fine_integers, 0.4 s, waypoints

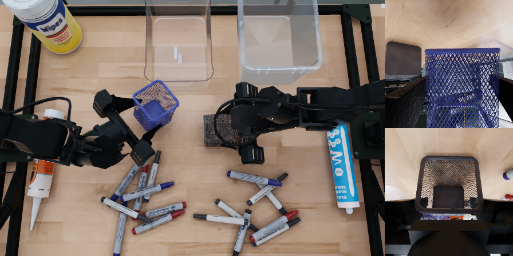R 10 -73 55, -2 74 -67, -100 -3 0, 75. L 40 109 88, 55 -69 -47, 78 62 1, 74. Camera -147 8 773, 22 0 -98, -1 -100 0
1015,-7283,5504,-17595,17028,7752,7469,4024,10943,8830,9195,18996,-5422,7393

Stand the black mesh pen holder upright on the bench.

632,-7452,8375,-20584,15748,3947,5837,5375,8804,5025,9245,18893,-5454,5816
